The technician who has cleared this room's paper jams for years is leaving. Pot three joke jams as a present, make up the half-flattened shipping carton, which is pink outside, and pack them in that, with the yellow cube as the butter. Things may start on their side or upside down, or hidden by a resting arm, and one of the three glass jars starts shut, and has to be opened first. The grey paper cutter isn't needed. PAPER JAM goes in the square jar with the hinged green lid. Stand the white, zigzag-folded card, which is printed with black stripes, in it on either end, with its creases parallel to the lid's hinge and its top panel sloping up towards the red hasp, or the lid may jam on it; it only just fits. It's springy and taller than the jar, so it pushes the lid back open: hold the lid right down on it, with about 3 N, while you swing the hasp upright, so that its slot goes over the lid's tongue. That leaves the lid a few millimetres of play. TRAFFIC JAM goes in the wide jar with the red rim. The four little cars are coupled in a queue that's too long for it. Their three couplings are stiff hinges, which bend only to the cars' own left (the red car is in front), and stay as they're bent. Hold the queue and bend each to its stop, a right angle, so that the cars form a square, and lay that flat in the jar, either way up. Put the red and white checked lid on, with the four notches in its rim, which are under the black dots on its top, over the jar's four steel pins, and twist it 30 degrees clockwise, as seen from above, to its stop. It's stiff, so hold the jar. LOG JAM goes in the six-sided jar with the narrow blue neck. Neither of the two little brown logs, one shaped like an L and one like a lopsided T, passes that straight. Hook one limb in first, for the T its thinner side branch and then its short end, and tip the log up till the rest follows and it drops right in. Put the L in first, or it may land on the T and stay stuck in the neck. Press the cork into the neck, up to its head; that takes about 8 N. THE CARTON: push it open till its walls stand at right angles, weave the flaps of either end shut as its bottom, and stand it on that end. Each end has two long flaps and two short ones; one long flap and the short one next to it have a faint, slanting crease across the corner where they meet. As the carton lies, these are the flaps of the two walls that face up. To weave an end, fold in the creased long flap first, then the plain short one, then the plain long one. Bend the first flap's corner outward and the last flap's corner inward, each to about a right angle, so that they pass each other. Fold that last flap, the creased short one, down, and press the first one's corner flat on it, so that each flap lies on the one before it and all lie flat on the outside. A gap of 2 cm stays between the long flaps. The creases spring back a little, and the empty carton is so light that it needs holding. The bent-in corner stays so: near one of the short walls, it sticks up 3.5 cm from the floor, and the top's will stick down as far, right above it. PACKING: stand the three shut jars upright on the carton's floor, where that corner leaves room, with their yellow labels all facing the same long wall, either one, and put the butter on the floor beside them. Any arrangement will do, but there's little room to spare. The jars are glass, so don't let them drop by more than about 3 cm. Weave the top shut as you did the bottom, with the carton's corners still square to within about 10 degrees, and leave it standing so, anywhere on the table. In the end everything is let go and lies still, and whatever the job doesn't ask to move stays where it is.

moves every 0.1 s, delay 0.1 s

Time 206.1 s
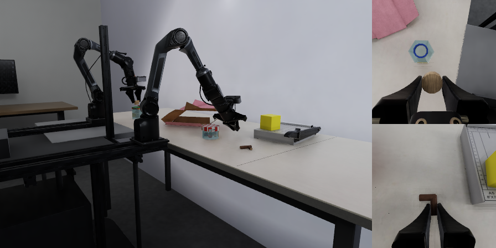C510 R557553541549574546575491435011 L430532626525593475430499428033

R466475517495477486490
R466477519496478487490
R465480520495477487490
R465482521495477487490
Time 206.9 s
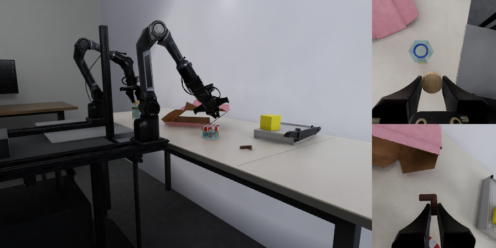C510 R535541553542568561590462479011 L430532626525593475430499428033

R466488522498477487490
R466489522498477487490
R467489522498478487490
R467490522498478487490
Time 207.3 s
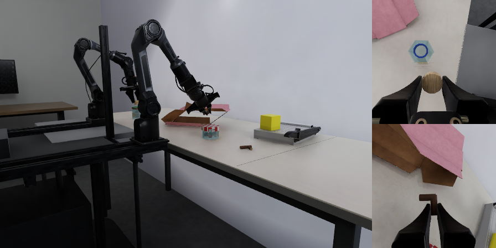C510 R525538560535565568586450503011 L430532626525593475430499428033

R467490522499477487490
R467491522499477487490
R466491522500477488490
R466492521500477488490
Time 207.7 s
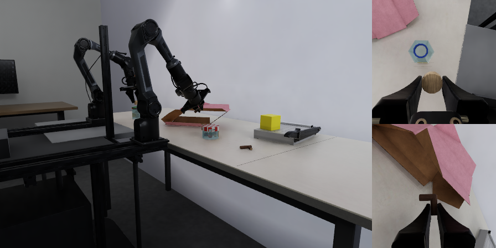C510 R516536567526562574575439525011 L430532626525593475430499428033

R466492521500477488490
R466492521501477487490
R467492521501477487490
R467491522502478487490
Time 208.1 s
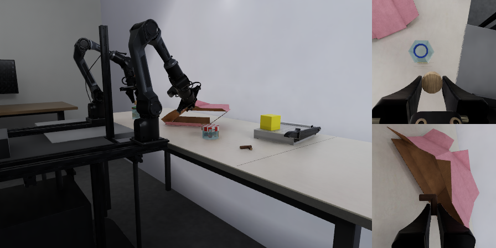C510 R505534574515560578557430543011 L430532626525593475430499428033

R468491522502478488490
R469491523503478488490
R469492523504478488490
R468494523503477488490
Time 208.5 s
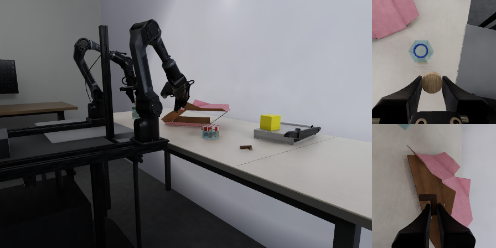C510 R495532581503558582535423553011 L430532626525593475430499428033

R468494523504477488490
R468494524504478488490
R468494523505478488490
R468494523505478488490
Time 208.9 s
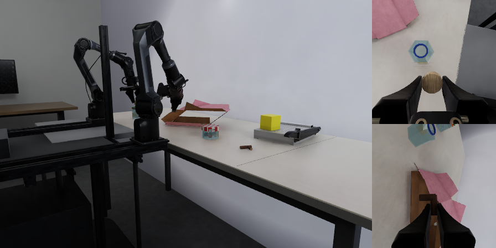C510 R485531589490556582509418557011 L430532626525593475430499428033

R467495523506478488490
R467495523507478488490
R466495523507478488490
R467495524508479488490
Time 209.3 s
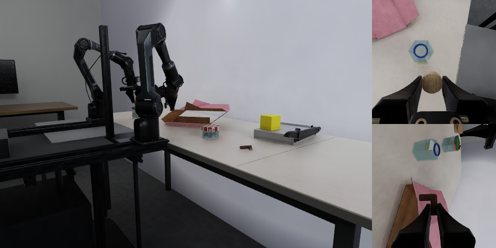C510 R475530597478553582484415551011 L430532626525593475430499428033

R467495524509479489490
R466496523509479489490
R466496523510479489490
R466496523510479489490
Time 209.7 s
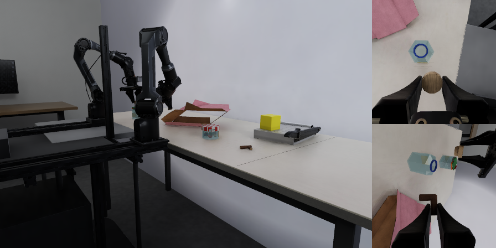C510 R465530605466550580462415537011 L430532626525593475430499428033

R467497523511480489490
R467497523512480489490
R468498522512481490490
R471498519511483491490
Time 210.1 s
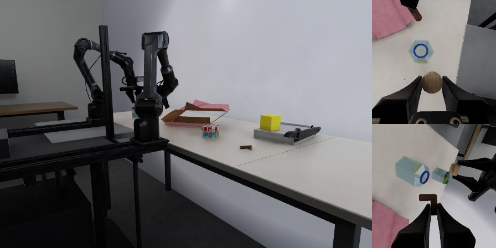C510 R454530613455546577445418517011 L430532626525593475430499428033

R476498515509487493490
R480500512508489494490
R484501510506491496490
R487502508505492497490
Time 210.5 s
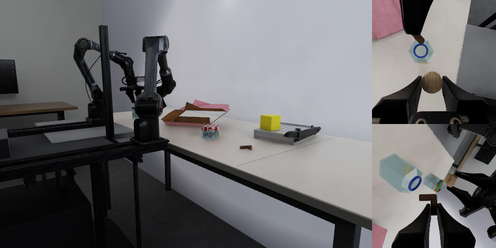C510 R448531619449543574437422502011 L430532626525593475430499428033

R489501506504494498490
R491501505504495498490
R493502503503496499490
R496504501502497500490
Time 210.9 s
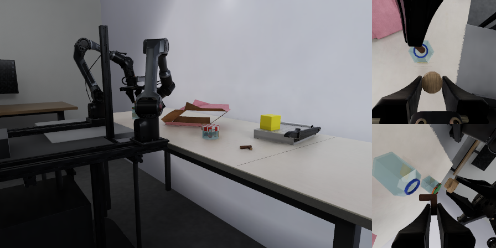C510 R445532621446543573434425496011 L430532626525593475430499428033

R497505500
R497503500
R498499500
R498497500
